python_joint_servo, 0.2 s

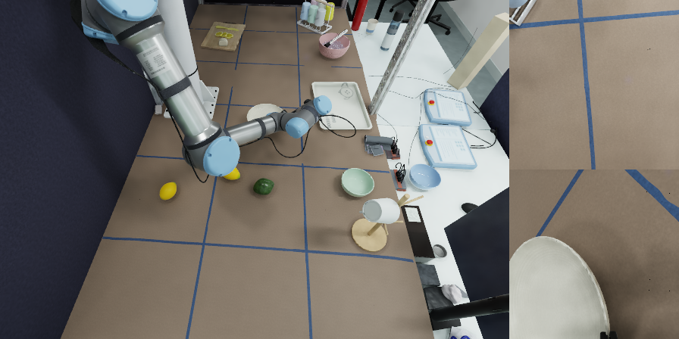R joints 50 -56 72 -69 158 3, 490 -223 72, -45 38 -81, 61 -53 -59, 5. L joints -86 -82 -106 -81 -135 2, 413 778 219, -9 1 -100, -8 -100 -1, 88. Camera 418 -1120 1000, -4 56 -82, 100 7 0
right.servo_j([0.868, -0.985, 1.250, -1.206, 2.753, 0.060])
right.gripper.move(0.005)
left.servo_j([-1.495, -1.429, -1.843, -1.414, -2.361, 0.040])
left.gripper.move(0.088)

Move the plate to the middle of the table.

right.servo_j([0.871, -0.986, 1.256, -1.216, 2.757, 0.056])
right.gripper.move(0.000)
